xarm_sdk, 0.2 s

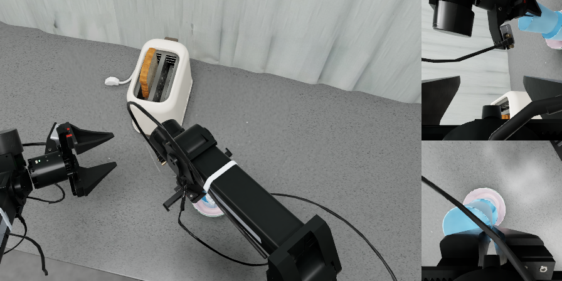R 318 19 173, 8 -10 -99, -69 71 -13, 3. L 340 204 287, 50 -84 -23, -34 6 -94, 83. Camera 64 -4 991, 41 2 -91, 9 -100 2
right.set_servo_cartesian([318.5, 18.7, 172.7, -172.7, -0.9, -135.7])
right.set_gripper_position(26)
left.set_servo_cartesian([339.8, 204.1, 287.1, -104.0, -14.5, -145.7])
left.set_gripper_position(841)

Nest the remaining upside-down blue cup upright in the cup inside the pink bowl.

right.set_servo_cartesian([319.0, 19.0, 167.7, -172.5, -0.1, -135.8])
right.set_gripper_position(0)
left.set_servo_cartesian([339.7, 203.9, 287.3, -104.0, -14.4, -145.7])
left.set_gripper_position(850)
